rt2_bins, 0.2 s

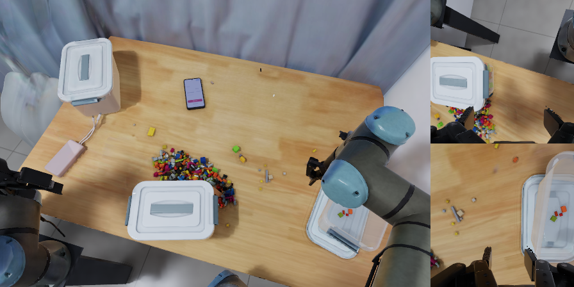R 412 -400 202, -2 3 -100, -24 -97 -3, 45. L 175 260 304, 11 -38 -92, -26 88 -40, 88. Camera 100 -175 897, 46 13 -88, 27 -96 0

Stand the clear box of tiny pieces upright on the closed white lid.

0 143 95 125 114 128 117 142 128 128 128 128 128 128 0
